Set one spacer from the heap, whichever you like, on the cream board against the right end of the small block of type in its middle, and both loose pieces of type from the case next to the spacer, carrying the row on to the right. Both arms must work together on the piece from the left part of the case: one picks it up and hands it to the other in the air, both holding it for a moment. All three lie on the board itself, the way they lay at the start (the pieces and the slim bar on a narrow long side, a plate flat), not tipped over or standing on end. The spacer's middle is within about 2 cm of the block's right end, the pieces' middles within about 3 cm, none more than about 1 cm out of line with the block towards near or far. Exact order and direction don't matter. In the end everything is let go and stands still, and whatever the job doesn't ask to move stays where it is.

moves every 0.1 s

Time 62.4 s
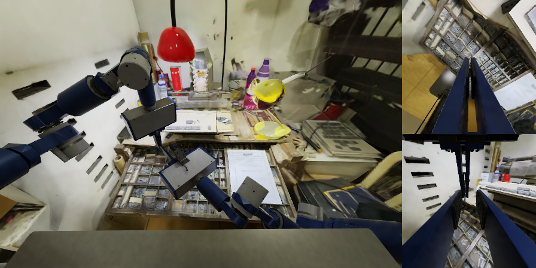C541 R470588333435511575576500565021e581619271 L460592341491599510575500566002e408548314 E500542

R493501502501499501500
R494502502
R494502501501499501500
R495501501
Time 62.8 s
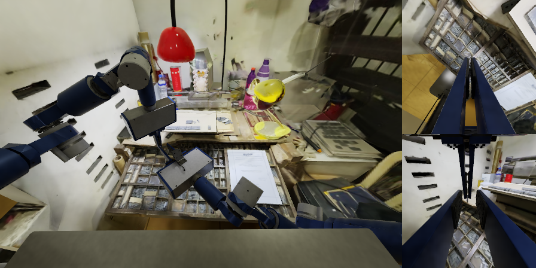C541 R468589333434509575575500566021e580618271 L460592341491599510575500566002e408548314 E500542

R496501501501499500500
R496501501502499500500
R496501501
hold
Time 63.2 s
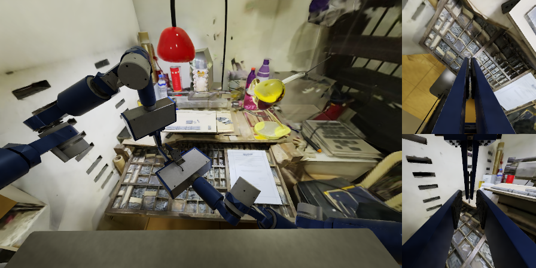C541 R466589334433508574574499567021e580618272 L460592341491599510575500566002e408548314 E500542

hold
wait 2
R498500502
R497501504
R496501504
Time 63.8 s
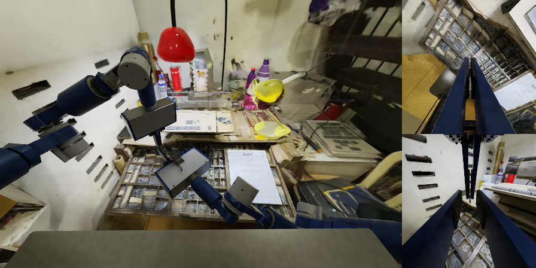C541 R465590334433508574574499567021e580618272 L460592341491599510575500566002e408548314 E500542

R497500504
R497500504
R497500504
R497501503
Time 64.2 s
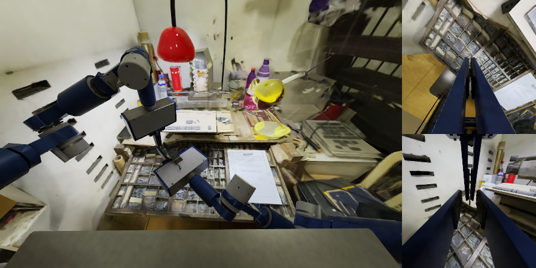C541 R464590336433508574574499567021e579618272 L460592341491599510575500566002e408548314 E500542

R498500502
hold
hold
hold
hold
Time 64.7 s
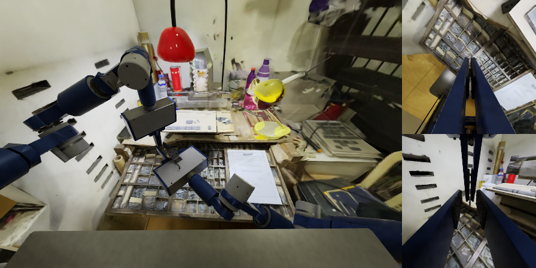C541 R463590336433508574574499567021e579617273 L460592341491599510575500566002e408548314 E500542

R500500500500500501478
R500500500500500501478
hold
hold
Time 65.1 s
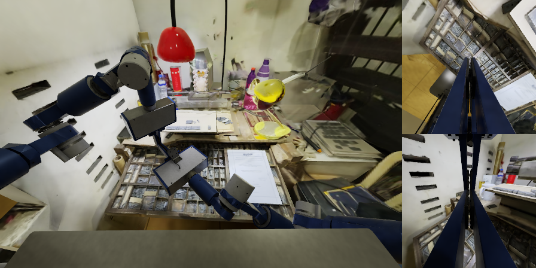C541 R463590337433507574574499567001e579617273 L460592341490599510575501567002e408548314 E500542

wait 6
L500500500500501500529
L500500500500500500529
L500500499500500500513
hold
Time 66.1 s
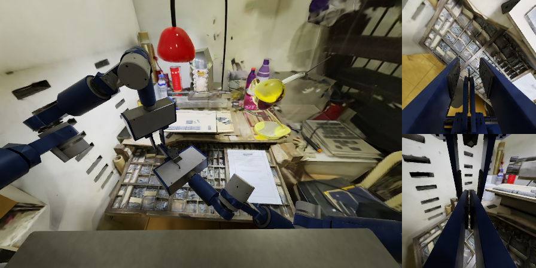C541 R463590337433507574574499567001e579617272 L460592341491599510575500566030e408548314 E500542

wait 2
L498495503
L495490506
L494488506e508506500
L496492504e510511500
